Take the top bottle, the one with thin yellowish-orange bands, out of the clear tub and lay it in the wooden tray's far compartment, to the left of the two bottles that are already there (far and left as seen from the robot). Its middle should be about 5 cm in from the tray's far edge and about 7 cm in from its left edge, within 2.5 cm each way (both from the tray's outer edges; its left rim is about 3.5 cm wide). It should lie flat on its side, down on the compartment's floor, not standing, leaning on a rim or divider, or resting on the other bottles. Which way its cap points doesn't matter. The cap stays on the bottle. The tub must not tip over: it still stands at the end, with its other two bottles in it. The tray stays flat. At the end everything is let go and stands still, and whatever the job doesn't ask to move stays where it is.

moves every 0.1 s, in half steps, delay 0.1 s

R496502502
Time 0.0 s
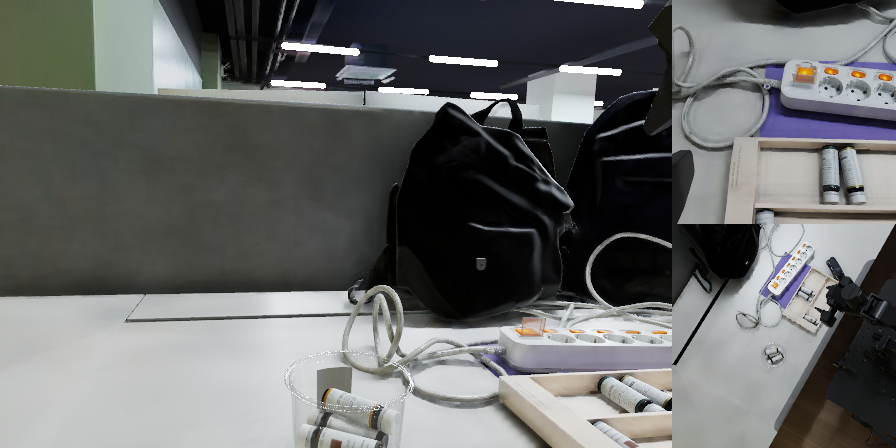C506 R577490351484568572598502520086

R484504510495496496500
R470510519489490494500
R449514529486484492500
R433522534483482486500
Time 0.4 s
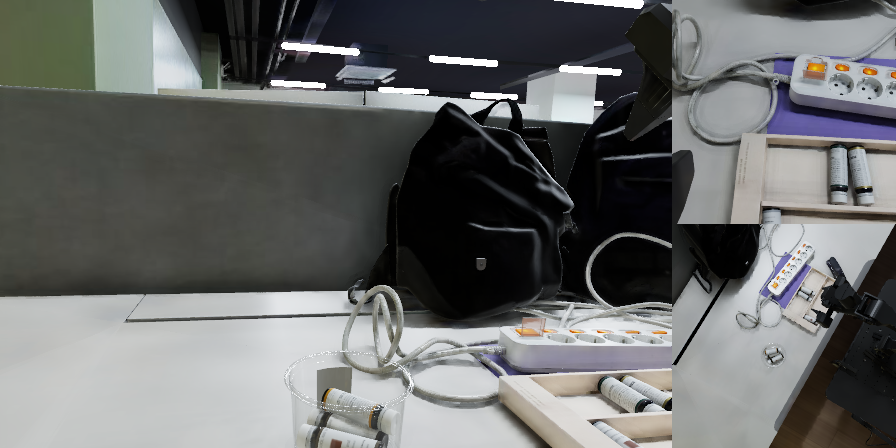C506 R573491353482572568597501525086

R418532537481478482500
R406540536479474481500
R394552531476472479500
R386562525477472477500
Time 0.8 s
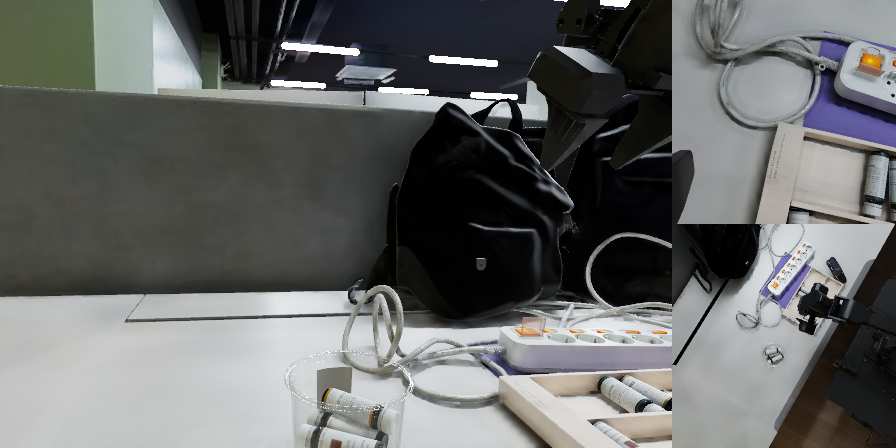C506 R556499360481582553591495541086

R381572516479470476500
R378578503480468474500
R382582492480468474500
R392584482483470474500
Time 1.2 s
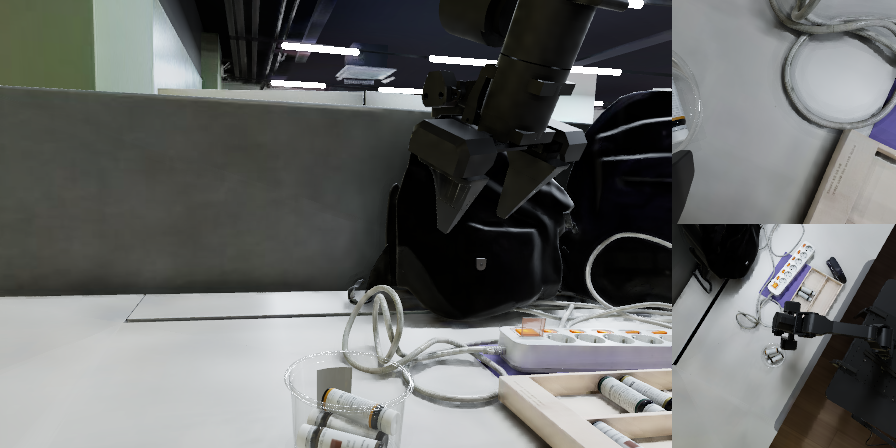C506 R532514362487592536579488561086

R404582476486472476500
R418572471489476479500
R435562472491480483500
R454546477493486487500
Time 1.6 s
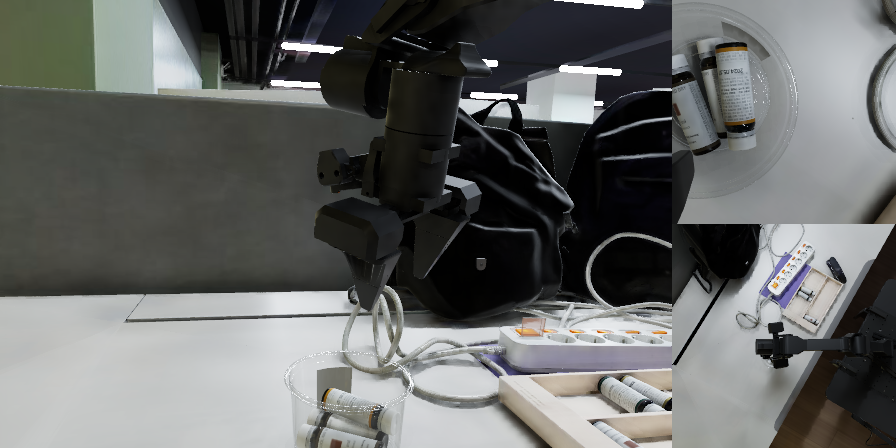C506 R514530356496597524563484576086

R474528487496492492500
R488510496
hold
hold
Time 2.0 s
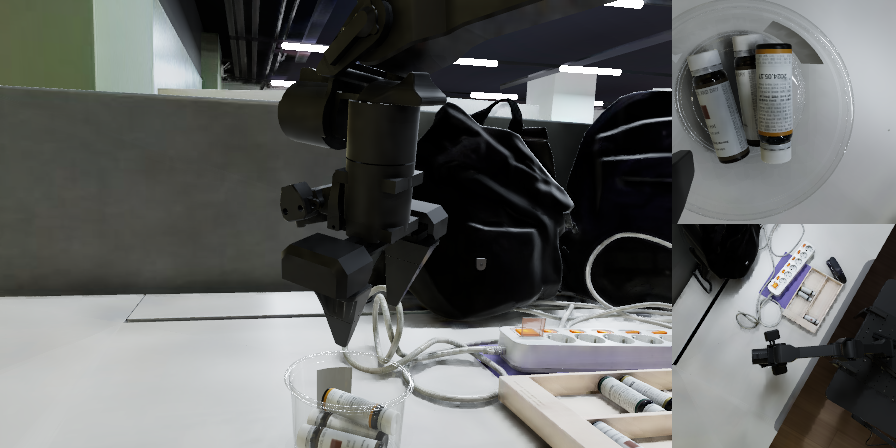C506 R510536354500598521558483579086

hold
hold
R499512502500500500460
R496524502498500499460
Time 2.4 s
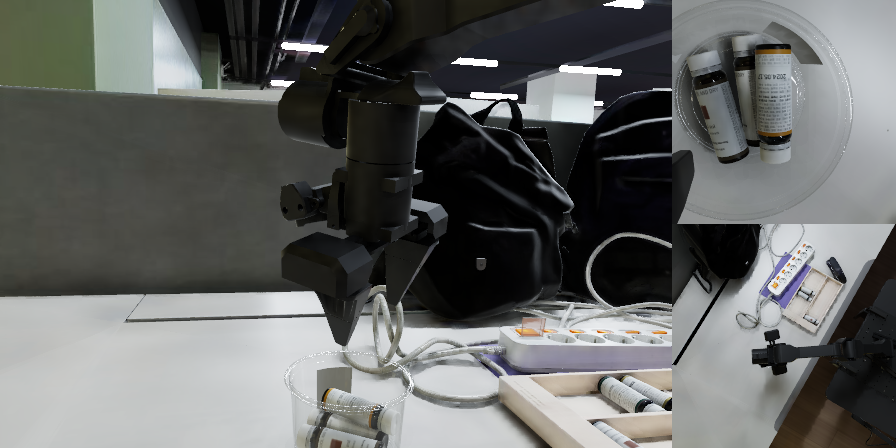C506 R510536354500598521558482579079

R496530502495500496460
R496528502495500496481
R496530502
R494530501497500498500
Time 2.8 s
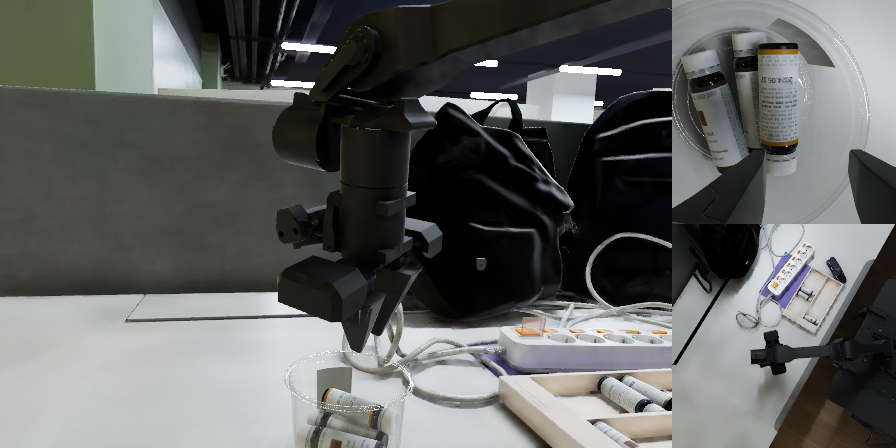C506 R509541354502598519558483580032

R494530501
R497522500497500498500
R497522500
R499520502497500498500
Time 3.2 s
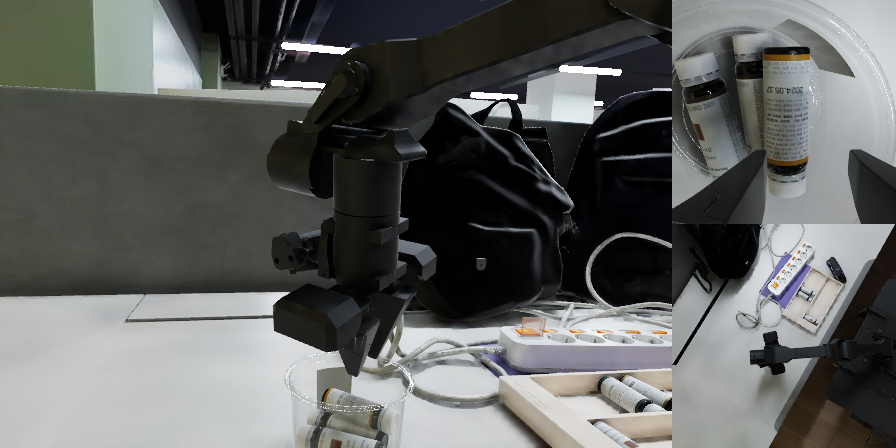C506 R509547354504598518558483580031

R499522502
R500520503
R500516503498500499500
R500516500
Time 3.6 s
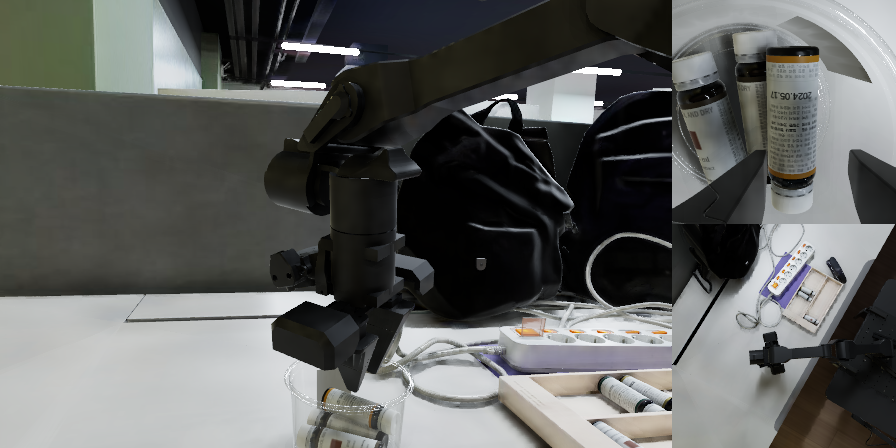C506 R509551355505599516557484580031

R499512502498500499500
R500514500
R499512502498500499500
R500512500
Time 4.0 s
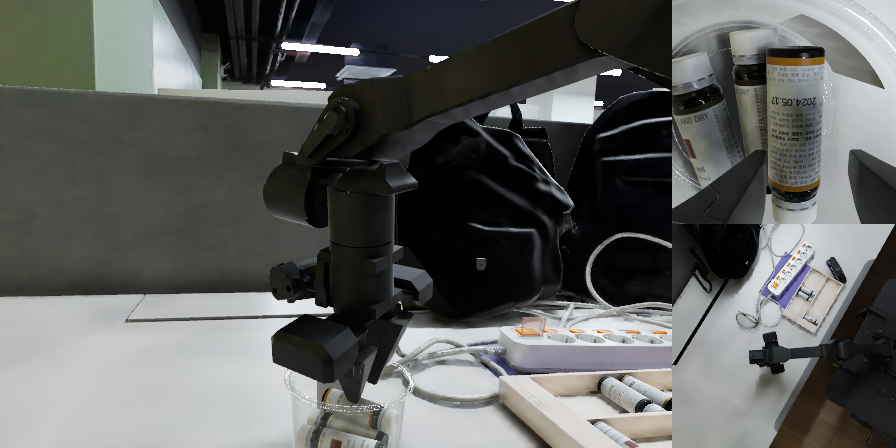C506 R509553355506599515557484580031

R500508500
R500508500
R500510500
R500510500
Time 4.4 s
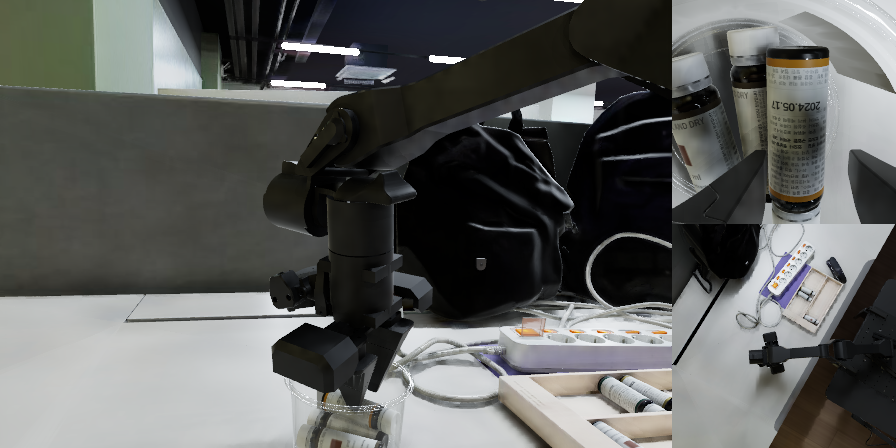C506 R509555355507599515557484580031

R498510499
R500508500
R500508500
R500510500
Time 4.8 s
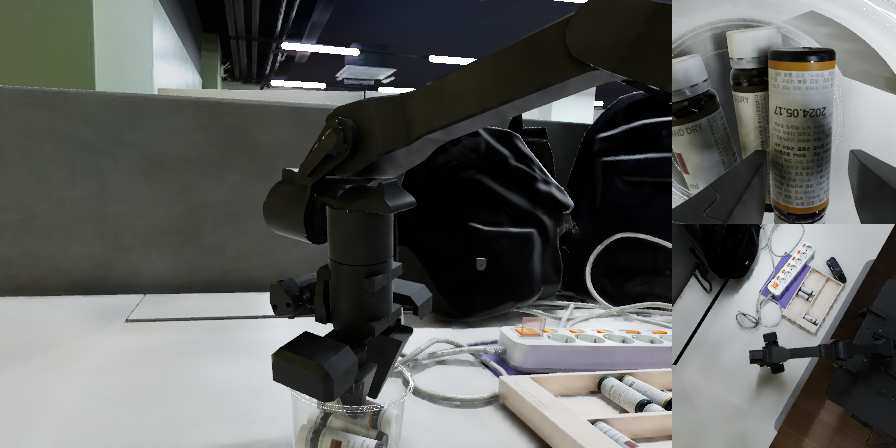C506 R509557355507599515557484580031

R497508500
R498508499
R500506497
hold
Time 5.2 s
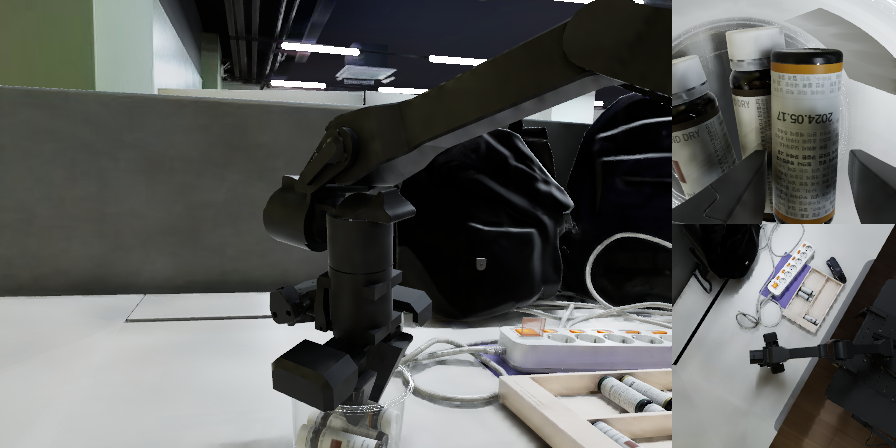C506 R509559355507599515557484580031

hold
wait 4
R499500502498500499484
R499500502498500499484
R502500501500500500493
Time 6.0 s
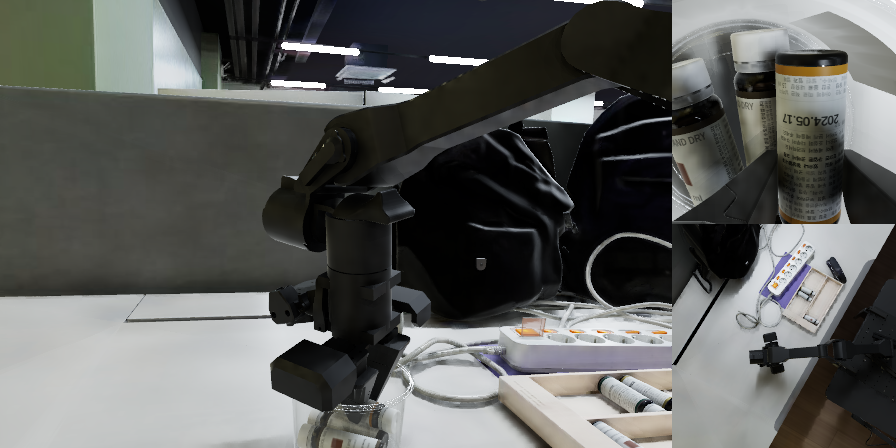C506 R509559355507599514557484580021

R503502500500500500495
R500502500500500500495
R500502500500500500495
R500488497500500500505
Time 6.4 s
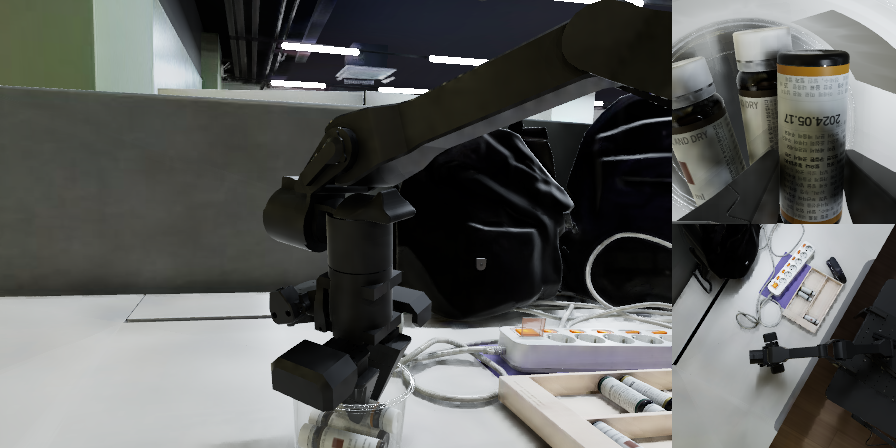C506 R509559355507599514557484580021

R498476496
R495470496503500502500
R495468496
R497468498
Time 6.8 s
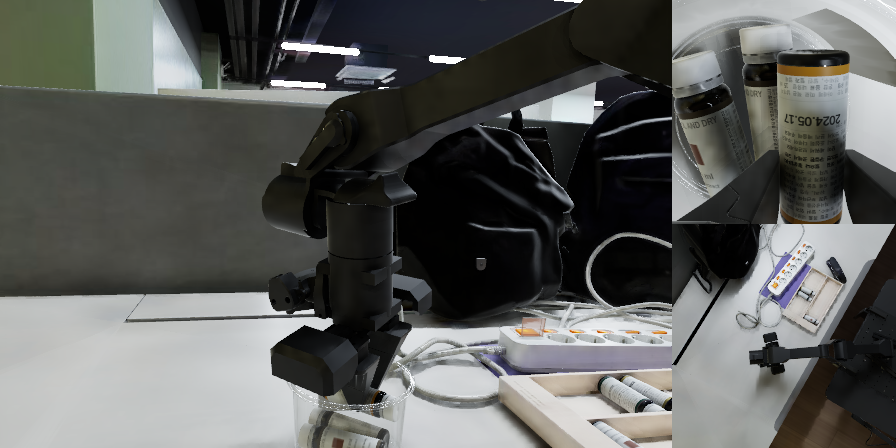C506 R509555354506599515557484581021

R497468498503500502500
R497470498
R501474496
R502470494503500502500
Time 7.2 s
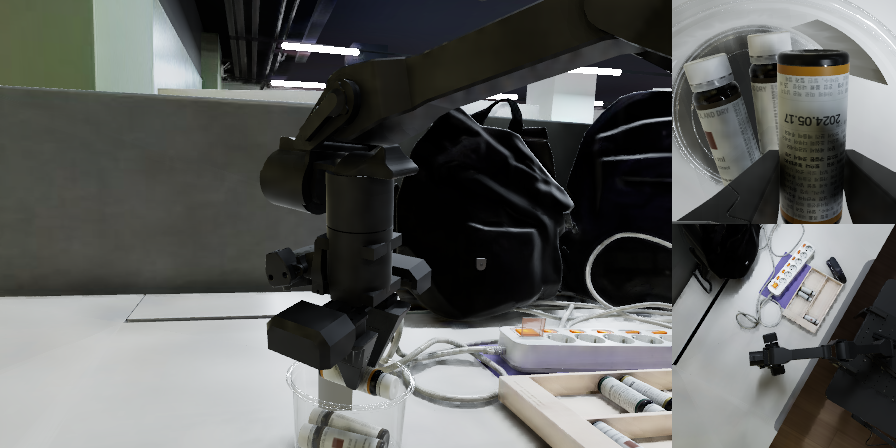C506 R508549353505599516557484580021

R507468495
R505470497
R507472495
R505468494503500502500
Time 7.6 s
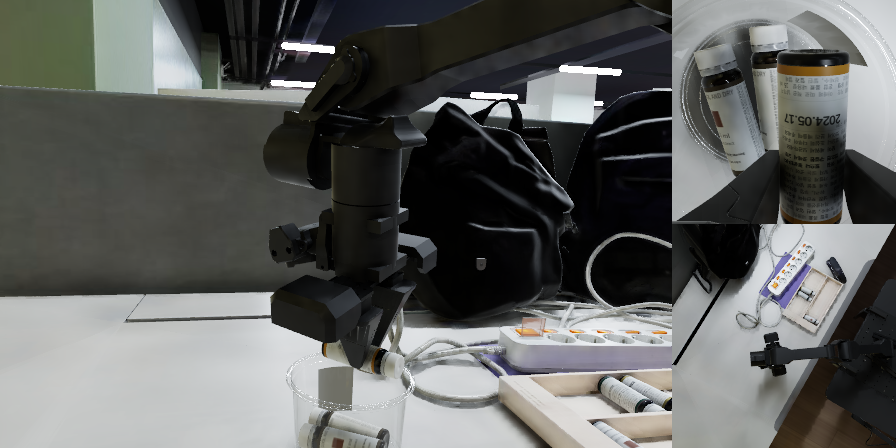C506 R509544352504598517557484580021

R505468494
R504482498
R502492501
hold
